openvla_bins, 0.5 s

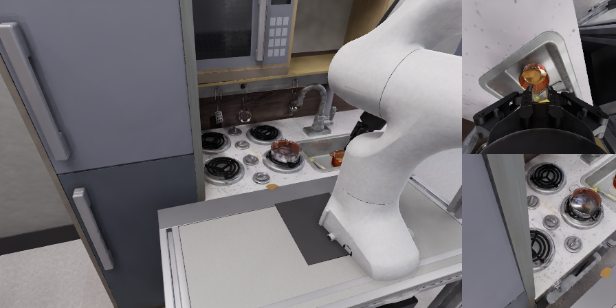R 405 -17 923, -35 74 57, -26 51 -82, 29. Camera 588, 0 -82 -57

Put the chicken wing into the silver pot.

128 128 128 127 128 127 85
